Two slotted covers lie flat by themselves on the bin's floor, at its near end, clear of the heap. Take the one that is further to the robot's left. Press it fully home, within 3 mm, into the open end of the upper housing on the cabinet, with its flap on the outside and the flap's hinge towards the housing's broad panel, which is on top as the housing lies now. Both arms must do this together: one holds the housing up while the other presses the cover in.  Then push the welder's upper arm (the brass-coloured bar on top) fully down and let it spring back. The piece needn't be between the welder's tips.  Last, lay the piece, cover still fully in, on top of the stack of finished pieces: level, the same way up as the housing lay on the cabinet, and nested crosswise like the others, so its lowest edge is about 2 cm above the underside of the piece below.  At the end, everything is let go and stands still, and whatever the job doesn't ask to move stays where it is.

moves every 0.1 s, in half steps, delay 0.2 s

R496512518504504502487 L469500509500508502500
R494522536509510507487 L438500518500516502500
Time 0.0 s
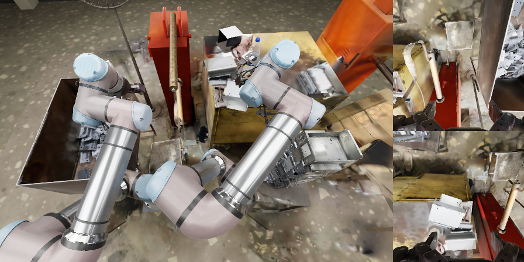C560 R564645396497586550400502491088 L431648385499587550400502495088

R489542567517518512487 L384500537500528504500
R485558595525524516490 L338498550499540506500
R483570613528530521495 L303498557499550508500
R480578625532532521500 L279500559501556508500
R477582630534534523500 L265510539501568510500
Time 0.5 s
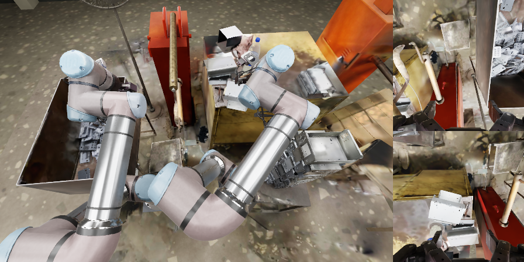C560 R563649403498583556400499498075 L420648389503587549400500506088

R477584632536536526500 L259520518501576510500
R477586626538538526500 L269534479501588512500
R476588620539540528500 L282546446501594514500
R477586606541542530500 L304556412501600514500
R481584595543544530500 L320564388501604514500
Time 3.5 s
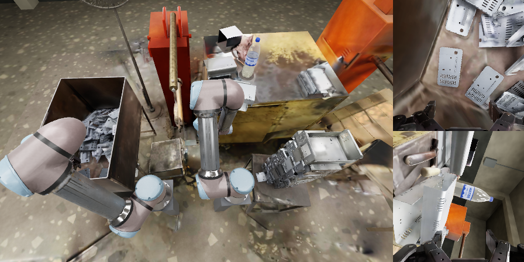C560 R561713439568503573481404521075 L315761328511598482589498546088

L500504498
hold
hold
hold
hold
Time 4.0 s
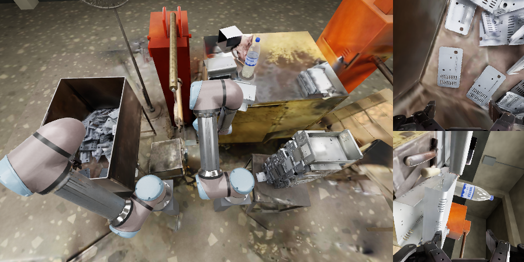C560 R561714439569502573482404520075 L315763328511598482590498545088

R502508504500494502500 L494518501502502502500
R503516506504490504500 L488540501504504504500
R507530511507480511500 L478578500507508507500
R511544515513472515500 L472610497509512507500
R514560519516468522500 L467632493511512507500
R518570522520466524500 L465646489511512507500
R518574522522470526500 L467642485509510507500
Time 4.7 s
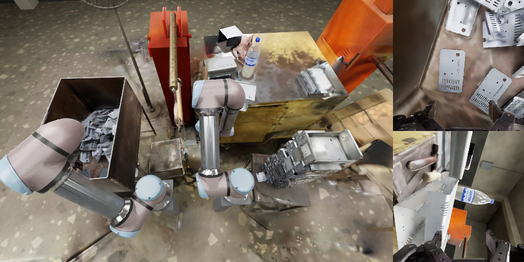C560 R561717440563503578484403516075 L313771328508598484591499542088

R518576522522474526500 L470634483508508505500
R516564518518482522500 L475610484506506505500
R513554513514486519500 L479586488504504502500
R509536509511492513500 L487558493
R506522505507494509500 L490534495
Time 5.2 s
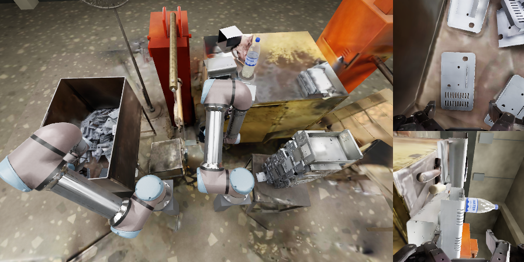C560 R564728444550501586495400504075 L308791325505599488593500538088

R504512502504498504500 L494518499
R502506502 L496510500
R502504500 L498504502
hold
hold
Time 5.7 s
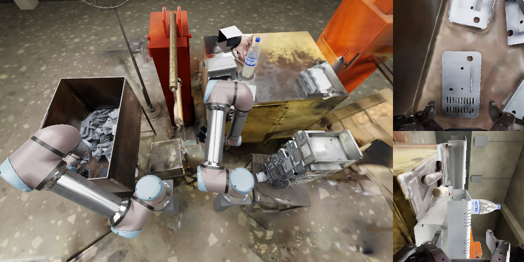C560 R564731445548501588500400501075 L307797324504599488593500537088

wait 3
R505500507500504500500 L500506500
R509502513500508500500 L500512500
R516504524500516500500 L500524500
R521506534500522500500 L500534500
R526506539500526500500 L498540500
R530506543500526500500 L498546500
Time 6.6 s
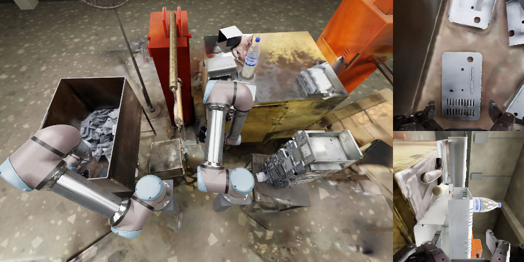C560 R566732446551501586500400501075 L307798325504599489593500537088

R530506541500522500500 L498544500
R528506539500520500500 L500542500
R523506530500514500500 L500534500
R520504524500512500500 L500526500
R513502515500506500500 L500518498
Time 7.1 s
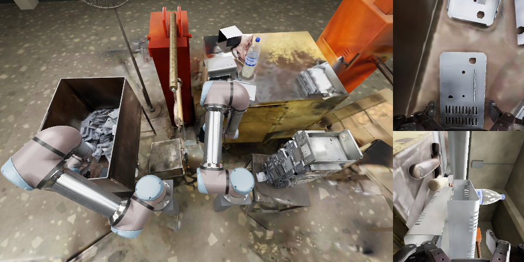C560 R570733452561500579500400500075 L306804325504599489593500537088

R507502511 L500510498
R503502506 L500506498
hold
hold
hold
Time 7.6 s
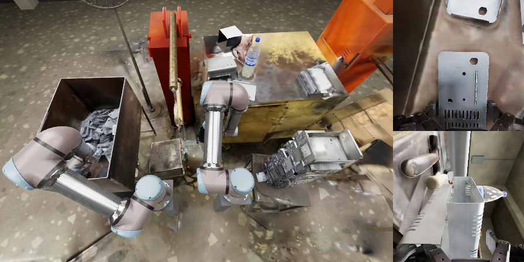C560 R572733454564500577500400500075 L306807325504599489593500537088

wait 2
R498500500500500500460 L500500500500500500460
R498502500500500500460 L500500500500500500460
R498500500500500500460 L500500500500500500460
hold
R500500500500500500460 L500500500500500500460
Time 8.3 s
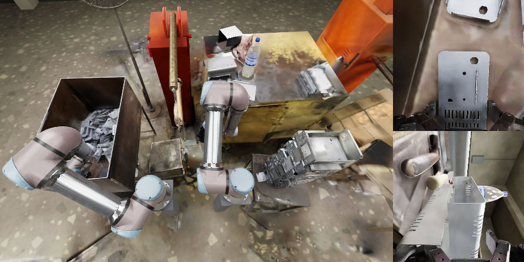C560 R572733454564500577500400500069 L306807325504599489593500537081

R500500500500500500460 L500500500500500500460
R500500500500500500460 L500500500500500500460
R500500500500500500460 L500500500500500500514
L500500500500500500509
L500500500500500500509
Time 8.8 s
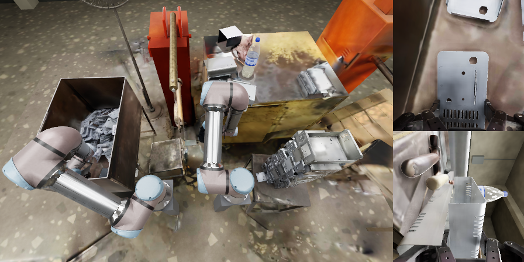C560 R572733454564500577500400500051 L306807325504599489593500537074

L500500500500500500509
L500500500500500500506
hold
hold
hold
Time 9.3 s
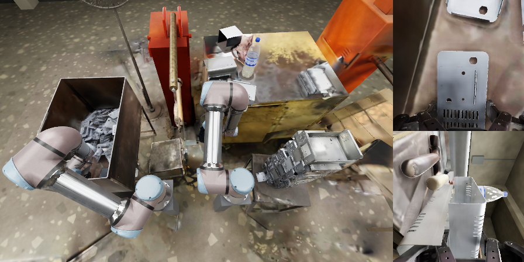C560 R572733454564500577500400500051 L306807325504599489593500537083

hold
hold
hold
hold
L500502500
L500504500
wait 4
L500500502500500500460
L500500502500500500460
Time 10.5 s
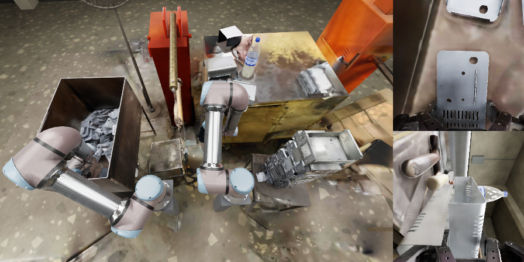C560 R572733454564500577500400500051 L306808325504599489593500537083

L500498500500500500460
hold
L506496499500500500460
L506490499500500500460
L506490501500500500460
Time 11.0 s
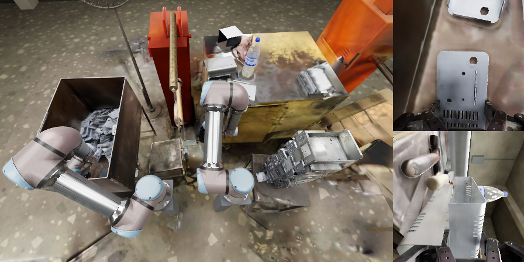C560 R572733454564500577500400500051 L306807325504599489593501537075

L504490500500500500460
L502492502
L502494502
L500496502
hold
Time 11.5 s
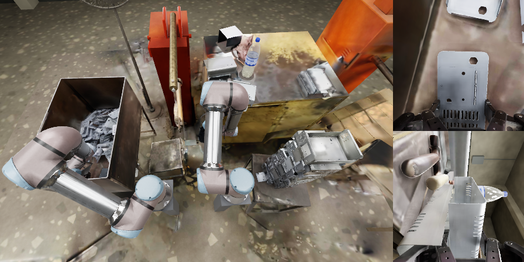C560 R572733454564500577500400500051 L307807325504599489593500537074

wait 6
R500482500 L506468503
R500464500 L512436505
R500434500 L521380514
R500404500 L530336523498498498490
R500384500498500500490 L535302534498496496490
R500372500494498501490 L538280540497494494490
R498368500486494503490 L540270546497492494490
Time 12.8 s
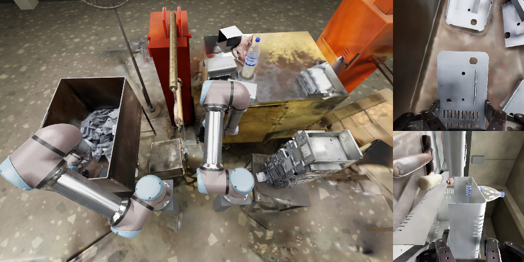C560 R572727454564501577500400501051 L308794326504599489593500537074

R496366500478490504490 L541266548497492494490
R496374500469484507490 L541264550497492494490
R494382497461480508490 L539262552497492494490
R494390495455478508490 L541260552497492494490
R494396495453476509490 L541260552497492494490
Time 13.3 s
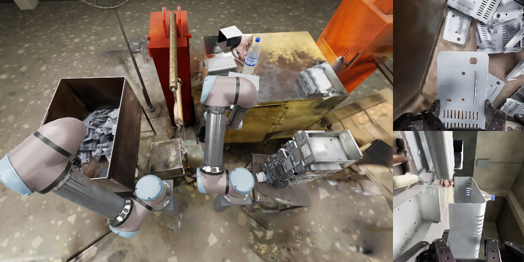C560 R572710455562507578501400508051 L313764332508599487592498540074

R495400493451476509490 L541260552497492492490
R493402493451476509490 L541260552497492492490
R493402491451476509490 L547262555495490491490
R493402491451476509490 L555264558495488489490
R493400491449476509490 L574272562493484487490
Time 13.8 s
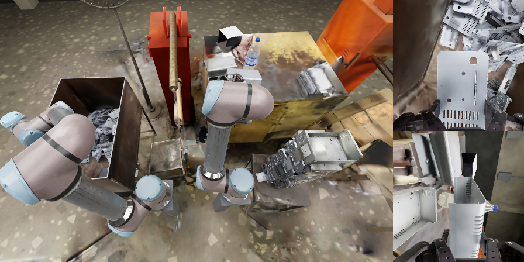C560 R571693455550531581503406535051 L320724341512598486589495544074

R493398493451476509490 L590278565492480483490
R493398491449476509490 L614292569490474479490
R491396489451474509490 L634306571488470477490
R489396487451474511490 L655324576487466473490
R488396483451474511490 L673340577485462468490
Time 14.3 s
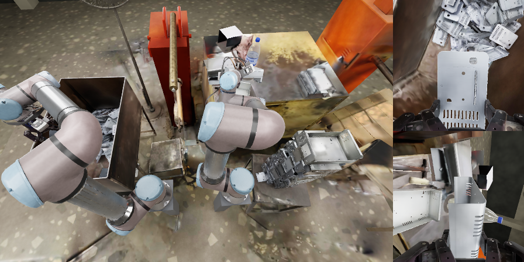C560 R570679455538555574501419559051 L331691351521596483585490553074

R484398478451476511490 L685352581483460466490
R482398474451476509490 L693362581483458464490
R479400470449476509490 L697366582481456464490
R477400468449476509490 L699370582481456464490
R477400466449474509490 L699370584481456464490
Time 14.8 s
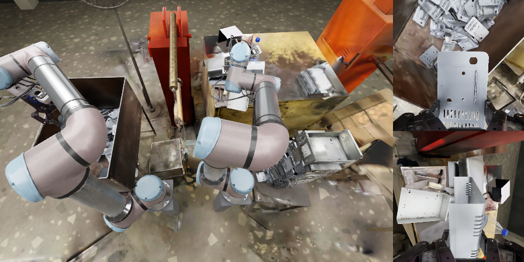C560 R568665453526575561497437578051 L357667363540590482570482569074

R475400465451474509490 L699372584482456462490
R477402466451474509490 L699372584482456462490
R477404466451476509490 L699372584482456462490
R477404466449476509490 L699372584482456462490
R477404466449476509490 L699372584482456462490
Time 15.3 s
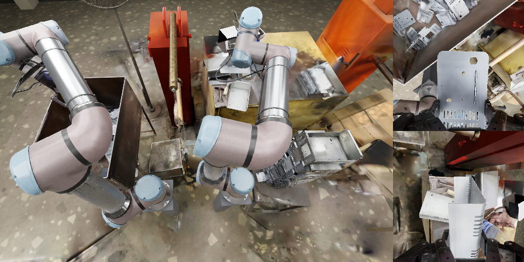C560 R565651448515590542488460591051 L386648376560579486549478585074

R475404465449476509490 L701374584481456464490
R475404465449474509490 L703378584481456464490
R477410468453476509490 L709388583481458464490
R479418470457478510490 L713400583483458464490
R482432476465482507490 L719416582483460466490
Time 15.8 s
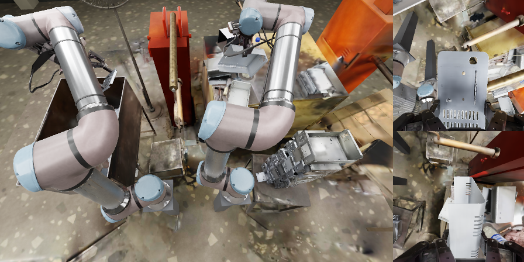C560 R562637444507598518477484596051 L416629389576565495524479595074

R486446481473486505490 L723428578485462466490
R489464487481490504490 L730446575485464468490
R495478491490494501490 L732458571485466468490
R496488496494496501490 L737472568487470471490
R498494498 L739482564487470471490
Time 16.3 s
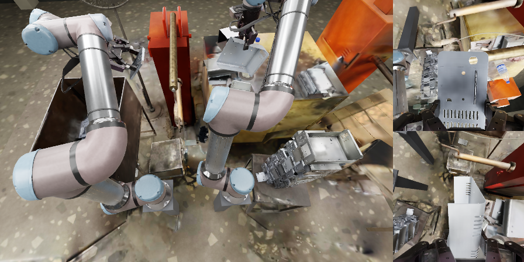C560 R559627441502600501469500595051 L449617402585552508499485599074

R500496498 L741488562487472471490
L747494563487472471490
L757500566487472471490
L766504570487470471490
L776516573489472473490
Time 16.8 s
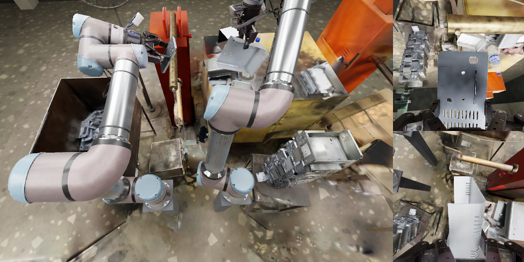C560 R559626440502600499468502595051 L480614412589542518484492598074

L782528576488474475490
L760542570492480479490
L731552563494486483490
L676552548497492490490
L633548537499496494490
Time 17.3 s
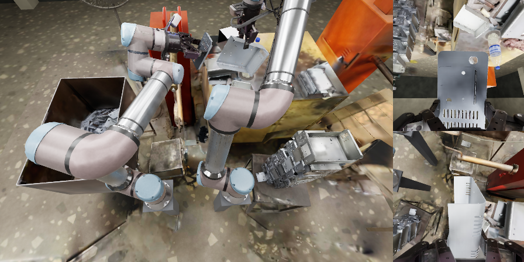C560 R559626440502600499468502595051 L517617423590533527472499596074

L586536525
L553524517
L529512511
L513506507
L508504505
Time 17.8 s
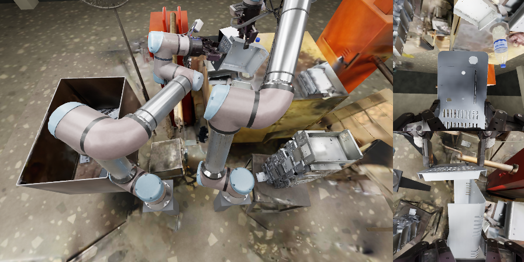C560 R559626440502600499468502595051 L536623428591530529469501595074

L504502504
hold
hold
hold
hold
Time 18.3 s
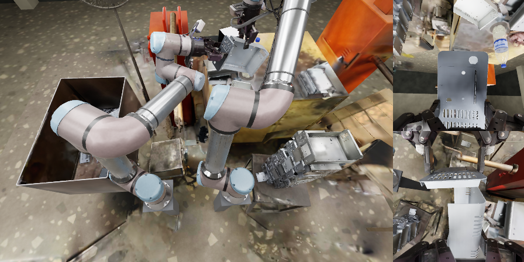C560 R559626440502600499468502595051 L538624428591530529469501595074

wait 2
L504502498
L508504499498500502490
L512506499
L516506498496500504490
L516506500
L516506500
L514506501
L512506501498500504490
L510504501
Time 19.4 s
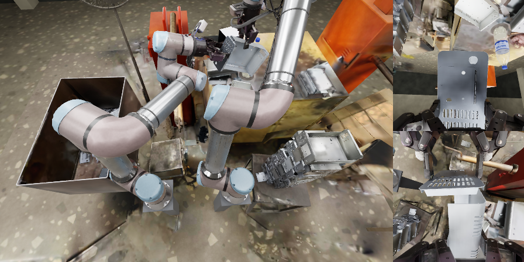C560 R559626440502600499468502595051 L540625428590532529469502595074

L510504503
L508504503
L508504503
L506504503
L506504503
